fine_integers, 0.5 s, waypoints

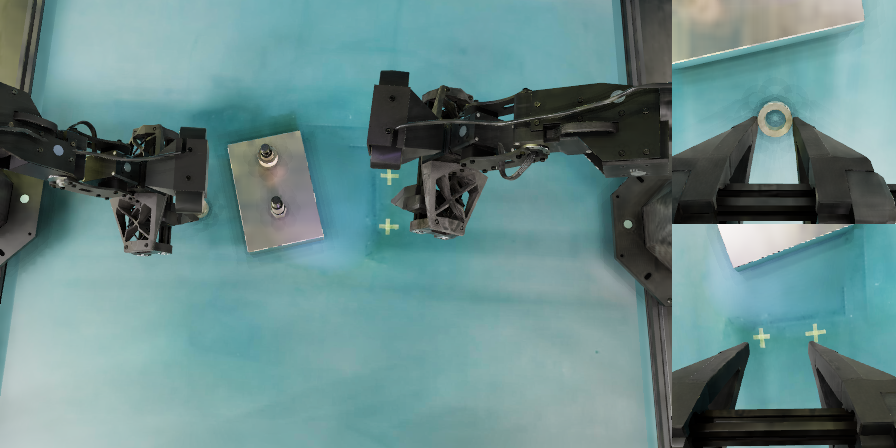R 23 -82 133, 3 42 -91, 100 -8 -1, 44. L 9 179 27, 1 -43 -91, -100 -4 1, 24. Camera -181 4 786, 22 -2 -97, 3 -100 3
2289,-8230,13271,-20703,-19014,-4469,4360,853,17890,2654,20143,-19414,4418,2420

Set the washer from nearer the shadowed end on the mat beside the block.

2273,-8223,13274,-20681,-19011,-4482,4368,1050,18487,1656,20329,-19506,4196,1272
